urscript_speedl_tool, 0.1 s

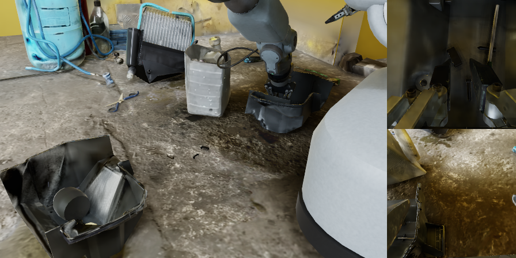R 449 241 1178, -69 61 40, 51 2 86, 101. L 293 486 1046, 25 85 47, 89 0 -46, 19. Camera 527, 0 48 87, 100 0 0

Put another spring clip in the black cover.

speedl(in_tool([0.000, 0.000, 0.000, 0.00, 0.00, 0.00]), a=5) # right
rq_move(0) # right
speedl(in_tool([0.000, 0.000, 0.000, 0.00, 0.00, 0.00]), a=5) # left
rq_move(203) # left
